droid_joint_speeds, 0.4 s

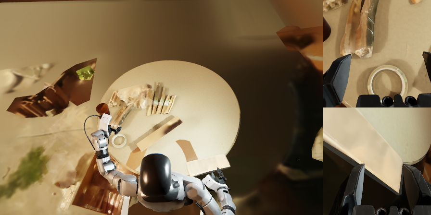R joints 56 -44 -7 0 -14 -34 -9, 123 -309 56, 90 3 -44, 37 -57 73, 44. L joints -38 52 12 12 2 63 -63, 374 282 167, 73 -30 -62, -35 -94 4, 84. Camera -164 -21 1171, 55 1 -83, -1 -100 -2

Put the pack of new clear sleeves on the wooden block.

[-0.10, -0.03, -0.02, 0.33, -0.39, -0.37, -0.27, 0.57, 0.00, 0.00, 0.00, 0.00, 0.00, 0.00, 0.00, 0.00]
